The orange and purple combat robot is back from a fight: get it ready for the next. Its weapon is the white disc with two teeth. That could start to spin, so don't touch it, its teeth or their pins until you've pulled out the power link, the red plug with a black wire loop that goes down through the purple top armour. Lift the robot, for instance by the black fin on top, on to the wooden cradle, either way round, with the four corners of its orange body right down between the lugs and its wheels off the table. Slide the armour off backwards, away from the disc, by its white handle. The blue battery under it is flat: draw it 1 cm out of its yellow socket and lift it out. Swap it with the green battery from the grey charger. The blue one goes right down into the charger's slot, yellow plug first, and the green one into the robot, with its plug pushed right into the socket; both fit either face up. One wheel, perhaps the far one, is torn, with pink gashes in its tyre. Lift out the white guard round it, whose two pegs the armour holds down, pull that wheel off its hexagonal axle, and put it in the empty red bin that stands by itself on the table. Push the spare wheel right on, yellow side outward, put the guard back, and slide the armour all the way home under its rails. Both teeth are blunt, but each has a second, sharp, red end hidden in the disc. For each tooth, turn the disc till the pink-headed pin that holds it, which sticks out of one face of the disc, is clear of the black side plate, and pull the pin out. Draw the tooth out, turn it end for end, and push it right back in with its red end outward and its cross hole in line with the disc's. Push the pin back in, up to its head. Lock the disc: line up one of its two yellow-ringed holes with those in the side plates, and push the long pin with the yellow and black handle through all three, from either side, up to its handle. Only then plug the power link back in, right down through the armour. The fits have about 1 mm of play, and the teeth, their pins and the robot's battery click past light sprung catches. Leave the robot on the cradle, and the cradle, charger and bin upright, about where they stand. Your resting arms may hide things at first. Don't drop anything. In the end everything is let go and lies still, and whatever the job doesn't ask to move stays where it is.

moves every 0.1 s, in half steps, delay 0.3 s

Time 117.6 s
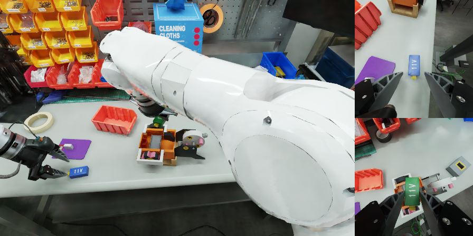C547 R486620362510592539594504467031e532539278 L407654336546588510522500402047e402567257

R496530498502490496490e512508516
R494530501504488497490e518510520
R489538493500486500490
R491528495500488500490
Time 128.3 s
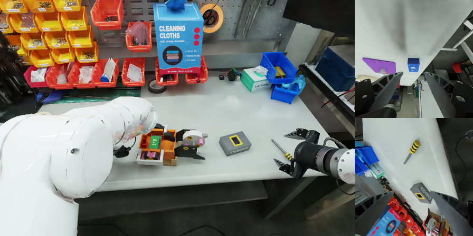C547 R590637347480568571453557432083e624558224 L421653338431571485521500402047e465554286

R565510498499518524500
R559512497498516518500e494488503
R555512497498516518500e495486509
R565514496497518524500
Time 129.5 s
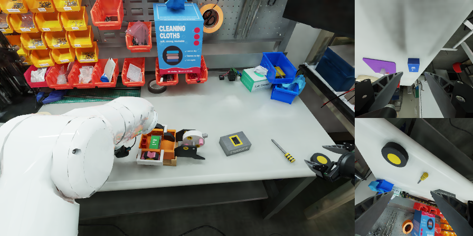C547 R622644346474559576414523453083e624559226 L421653338431571485521500402047e465554286

R536510498498510514500
R534510498499510512500e502502518
R526508499499506510500e502498520
R522506499499504508500
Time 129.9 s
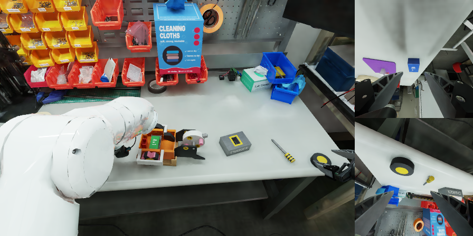C547 R632646345474558577409511461083e625561228 L421653338431571485521500402047e465554286

R514504500499504506500
R512506499499504506500
R512504499499504506500
R516504498499504506500
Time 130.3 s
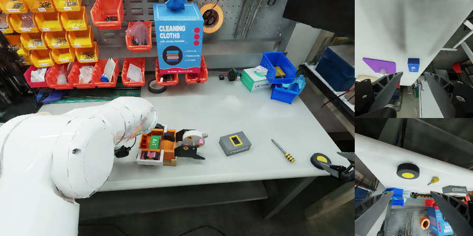C547 R636648345473557578407505464083e626562231 L421653338431571485521500402047e465554286

R516504500499504506500
R512504499e498496514
R504500500e499492512
hold
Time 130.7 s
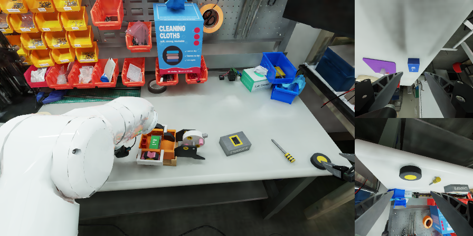C547 R638648345472556578406501466083e626563231 L421653338431571485521500402047e465554286

hold
hold
hold
L492516499
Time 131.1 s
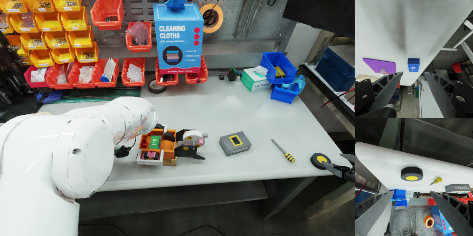C547 R639649345472556578406500467083e626563233 L421653338431571485521500402047e465555286

L484530500
L484530496
L486524496
L488522499500498498500
L488522497
L490516497
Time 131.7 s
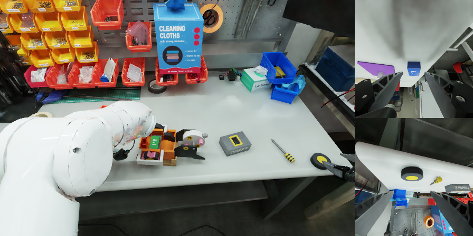C547 R639649345472556578406500467083e626563233 L419658338430570486520500402047e464557287

L494514497
L494514497
L492516497
L492514499
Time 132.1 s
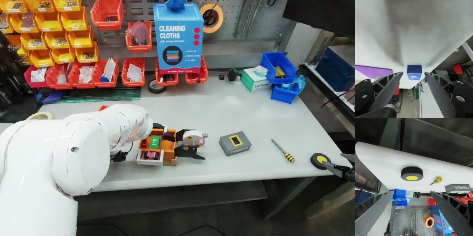C547 R639649345472556578406500467083e626563233 L417661338431571485521500402047e462558288

L494508497e508504503
L496504498e508502501
hold
hold
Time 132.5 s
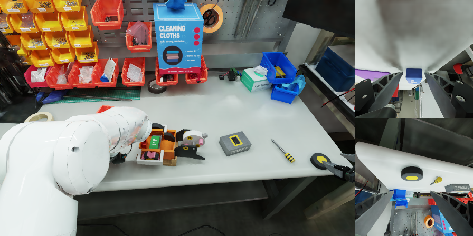C547 R639649345472556578406500467083e626563233 L416664338432571485521500402047e462559288

hold
L498500502500500500460
L500500502500500500460
L500500500500500500466
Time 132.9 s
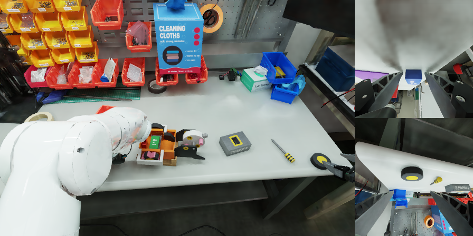C547 R639649345472556578406500467083e626563233 L416664338431571485521500402047e463560288

L500500500500500500469
L500500500500500500469
L500500500500500500469
L504472500500500498490
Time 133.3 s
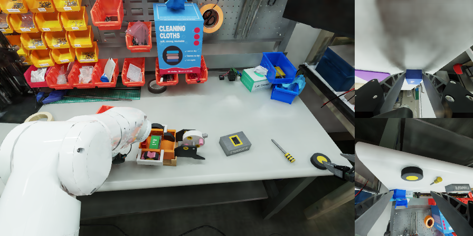C547 R639649345472556578406500467083e626563233 L416664338431571485521500402032e463559288

L508442501501500494490
L537418513506500485490
L563414516511500475490
L586420521512500471490
L594428520510498471490
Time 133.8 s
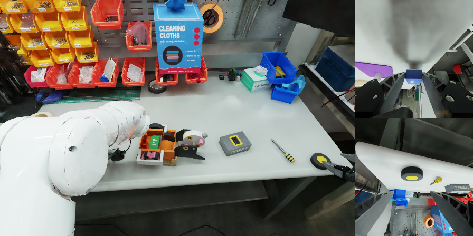C547 R639649345472556578406500467083e626563233 L419654338435575485521499402032e462553285

L588446521509500475490
L574456521509500479490
L569466516506500481490
L545476514506500487490
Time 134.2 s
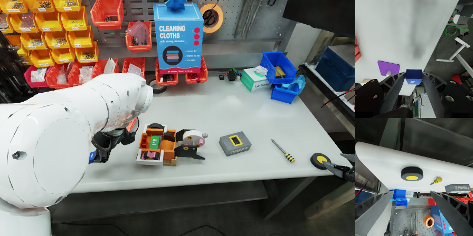C547 R639649345472556578406500467083e626563233 L434642341449585490522501402032e462543279

L547478512506500487490
L561474514506500483490
L572468517506500481490
L547478512506500487490
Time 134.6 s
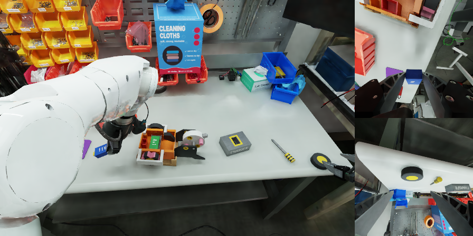C547 R639649345472556578406500467083e626563233 L447636344460592493523503403032e461540276

L547480512506500487490
L561476514504498482490
L572472517506498481490
L549482514505500489490
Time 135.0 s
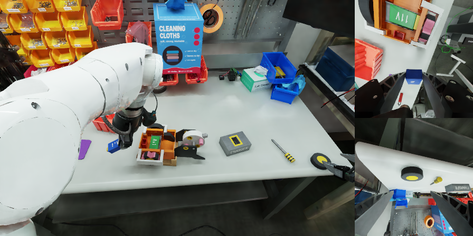C547 R639649345472556578406500467083e626563233 L458631346470595497523504403032e462538275

L551482512503502488490
L565478514504500482490
L575476515506500481490
L549486510504500486490e512498497
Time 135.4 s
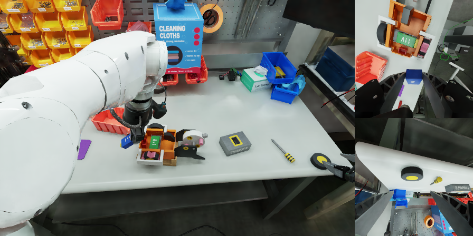C547 R639649345472556578406500467083e626563233 L468627349480598499524504403032e462538275

L551486512504500486490
L559480515506498487490
L572476517506500483490
L551486510504502486490
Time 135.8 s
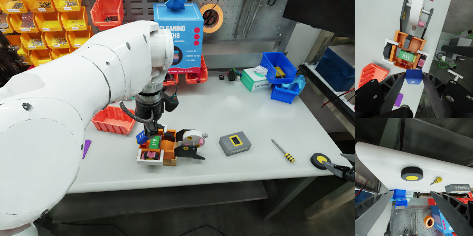C547 R639649345472556578406500467083e626563233 L481624351492600502525504403032e463538275

L551488512506500487490
L565484514506498483490
L575480515504500480490
L551486510503500488490
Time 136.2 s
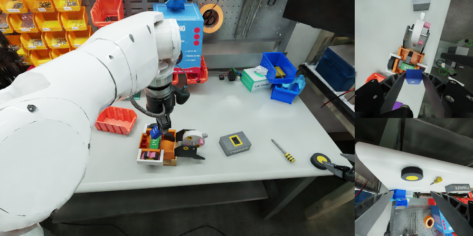C547 R639649345472556578406500467083e626563233 L491620353501600505526505404032e465539275

L551490508503500488490
L565486512504500482490
L577484515504500480490
L553490511504500486490
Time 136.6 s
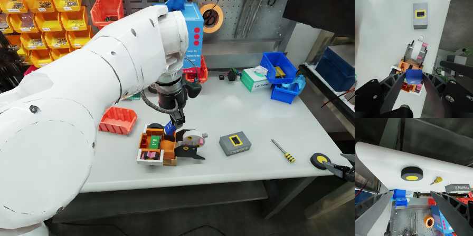C547 R639649345472556578406500467083e626563233 L504617356512599509528505404032e466540276

L553494509504502486490
L565494512504500484490
L577492513504500480490
L555494509502500486490
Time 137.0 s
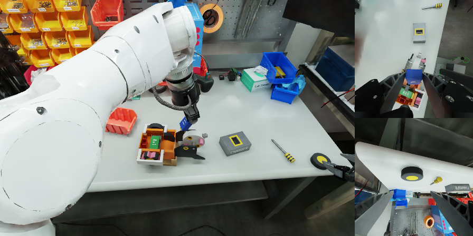C547 R639649345472556578406500467083e626563233 L515615359523597512528505404032e467542278

L551502508502500486490
L565508512504500482490
L577512511504500480490
L554510505501502488490
